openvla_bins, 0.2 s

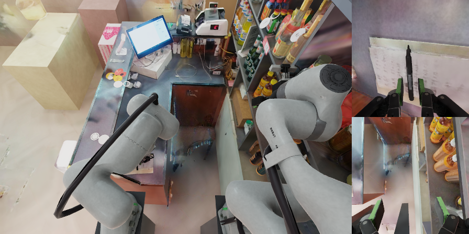R 358 -48 743, 4 10 99, 100 1 -4, 88. L -264 320 1307, -34 56 75, 93 10 35, 28. Camera 991, 0 -55 -83

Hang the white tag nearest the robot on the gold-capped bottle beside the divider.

128 128 128 128 128 128 255 128 117 111 128 128 127 84
